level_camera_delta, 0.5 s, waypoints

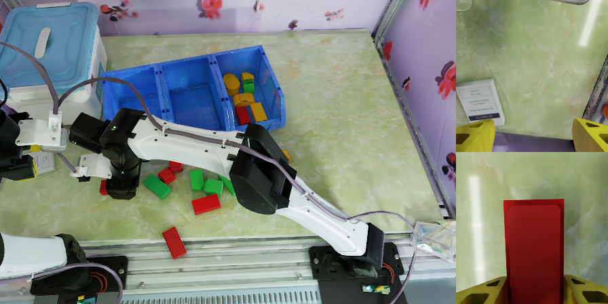R -252 662 286, -31 95 -2, -6 0 100, 31. L -400 538 288, 0 100 -1, 21 -1 -98, 51. Camera 707, 0 87 50, 100 0 0

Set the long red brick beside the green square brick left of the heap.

R502522502500500499469 L500500500
